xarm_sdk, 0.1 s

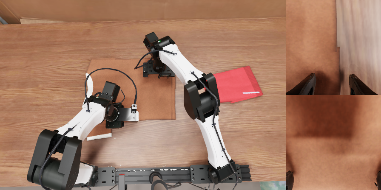R 439 -41 21, -1 0 -100, -1 -100 0, 89. L 230 128 26, 0 -26 -97, -100 0 0, 40. Camera 35 36 906, 33 0 -94, -2 -100 0
right.set_servo_cartesian([438.6, -40.8, 20.6, -180.0, 0.4, -0.5])
right.set_gripper_position(841)
left.set_servo_cartesian([229.7, 128.0, 25.6, 179.9, -15.1, -89.7])
left.set_gripper_position(372)

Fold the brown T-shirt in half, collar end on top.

right.set_servo_cartesian([435.8, -42.5, 6.7, -180.4, 1.4, -0.9])
right.set_gripper_position(846)
left.set_servo_cartesian([224.7, 129.8, 15.7, 179.1, -14.3, -89.0])
left.set_gripper_position(385)
